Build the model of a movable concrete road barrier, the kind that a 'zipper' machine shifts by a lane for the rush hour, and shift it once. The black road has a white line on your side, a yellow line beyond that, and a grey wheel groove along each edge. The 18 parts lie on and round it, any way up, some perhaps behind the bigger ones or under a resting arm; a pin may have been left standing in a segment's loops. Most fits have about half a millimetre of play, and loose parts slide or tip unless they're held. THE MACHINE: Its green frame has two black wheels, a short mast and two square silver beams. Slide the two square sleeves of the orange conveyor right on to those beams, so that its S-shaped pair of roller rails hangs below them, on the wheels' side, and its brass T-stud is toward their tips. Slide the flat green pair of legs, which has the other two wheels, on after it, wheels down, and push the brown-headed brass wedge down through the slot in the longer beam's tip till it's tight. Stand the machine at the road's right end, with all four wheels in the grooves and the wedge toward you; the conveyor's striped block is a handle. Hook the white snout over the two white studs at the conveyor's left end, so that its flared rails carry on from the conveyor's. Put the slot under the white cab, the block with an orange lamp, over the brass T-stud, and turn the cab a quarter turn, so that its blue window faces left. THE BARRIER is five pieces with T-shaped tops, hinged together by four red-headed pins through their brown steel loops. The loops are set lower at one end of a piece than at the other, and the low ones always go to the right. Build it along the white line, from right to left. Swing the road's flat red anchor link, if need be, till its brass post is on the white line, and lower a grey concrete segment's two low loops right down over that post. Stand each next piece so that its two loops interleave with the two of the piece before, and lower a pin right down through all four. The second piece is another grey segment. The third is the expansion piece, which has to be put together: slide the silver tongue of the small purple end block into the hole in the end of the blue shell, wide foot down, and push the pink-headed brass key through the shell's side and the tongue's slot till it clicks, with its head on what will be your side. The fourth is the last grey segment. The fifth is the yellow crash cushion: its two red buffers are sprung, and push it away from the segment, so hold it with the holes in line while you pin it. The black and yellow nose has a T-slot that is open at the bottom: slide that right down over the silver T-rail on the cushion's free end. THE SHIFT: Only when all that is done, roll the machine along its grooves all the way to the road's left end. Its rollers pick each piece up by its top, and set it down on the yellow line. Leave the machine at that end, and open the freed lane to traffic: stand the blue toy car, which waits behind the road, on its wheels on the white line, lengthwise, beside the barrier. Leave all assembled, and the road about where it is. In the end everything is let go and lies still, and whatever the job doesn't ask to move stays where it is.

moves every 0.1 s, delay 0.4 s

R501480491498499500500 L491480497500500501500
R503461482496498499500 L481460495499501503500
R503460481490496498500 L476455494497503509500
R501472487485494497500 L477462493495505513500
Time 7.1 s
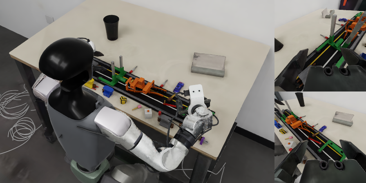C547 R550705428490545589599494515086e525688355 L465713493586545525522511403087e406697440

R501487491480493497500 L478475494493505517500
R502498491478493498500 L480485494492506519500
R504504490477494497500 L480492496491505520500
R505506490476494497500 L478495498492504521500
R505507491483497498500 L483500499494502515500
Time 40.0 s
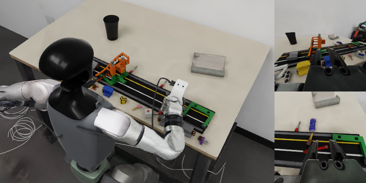C547 R547721440540561568586500449028e528686364 L457703458577499563563499423021e384686417

R513502491499506500500
R513502490499506500500
R512502491500505500500
R509501493500504500500
R507500495
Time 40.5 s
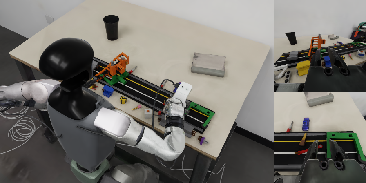C547 R551722438545562564583499444028e527687364 L457703458577499563563499423021e384686417

R506499496
R506499496
R506499496
R504500497
R502500498
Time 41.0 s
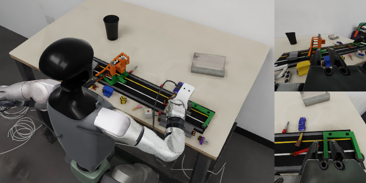C547 R552723437546563563581499441028e527687363 L457703458577499563563499423021e384686417

hold
hold
hold
hold
R502505501
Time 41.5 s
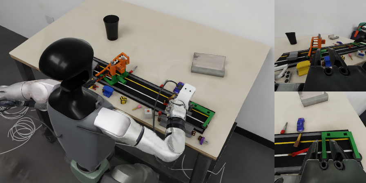C547 R554723436548562562580499440028e527687363 L457703458577499563563499423021e384686417

R504509502
R505511502
R502511503
R501509504
R501508505
R501508505
R501507505
R499504504
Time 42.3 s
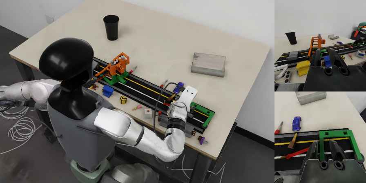C547 R556727436548563561579500438028e527688364 L457703458577499563563499423021e384686417

R499501504
R498500504
R498500504
R497500503500499500472
R497499503500499500472
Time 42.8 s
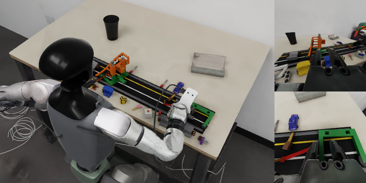C547 R557729436548563561579499438028e526689365 L457703458577499563563499423021e384686417

R498499502500499499484
R498500502500499500489
R499500502500499500489
R500500501500500500489
hold
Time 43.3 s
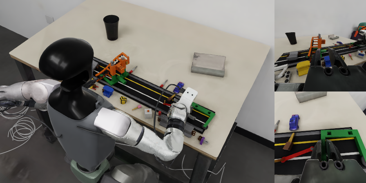C547 R556729437548563561579500439012e526689365 L457703458577499563563499423021e384686417

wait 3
R497485499501499501490
R493471499502498501490
R482463499507495504490
R473465499510493507490
R469467498512492508490
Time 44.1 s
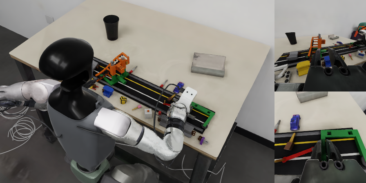C547 R556728437548563561580499439012e527688364 L457703458577499563563499423021e384686417

R467467500513492509490
R466467501515492509490
R469471502514493508490
R469472502514493508490 L510498498505504502517
R467472502515492509490 L519496496510509503517
